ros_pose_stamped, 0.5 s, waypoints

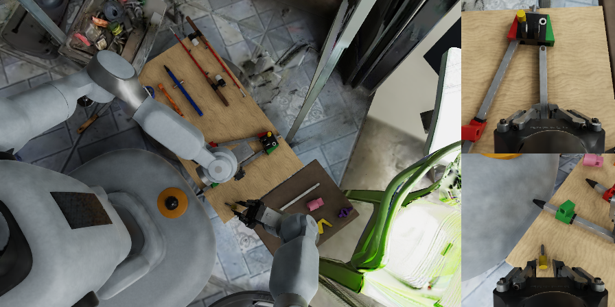R 346 -123 172, -31 55 -78, 87 50 0, 25. L 436 -21 179, 25 0 -97, -3 -100 -1, 12. Camera 279 -181 1424, 13 17 -98, 81 -58 0
right_pose: {position: {x: 0.3464, y: -0.1230, z: 0.1723}, orientation: {x: -0.471, y: -0.816, z: -0.169, w: 0.289}}
right_gripper: {position: 0.0248}
left_pose: {position: {x: 0.4355, y: -0.0212, z: 0.1793}, orientation: {x: -0.992, y: 0.016, z: -0.128, w: 0.001}}
left_gripper: {position: 0.0119}

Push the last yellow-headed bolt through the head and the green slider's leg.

right_pose: {position: {x: 0.3450, y: -0.1226, z: 0.1696}, orientation: {x: -0.472, y: -0.816, z: -0.164, w: 0.289}}
right_gripper: {position: 0.0000}
left_pose: {position: {x: 0.4355, y: -0.0212, z: 0.1793}, orientation: {x: -0.992, y: 0.015, z: -0.129, w: 0.001}}
left_gripper: {position: 0.0000}
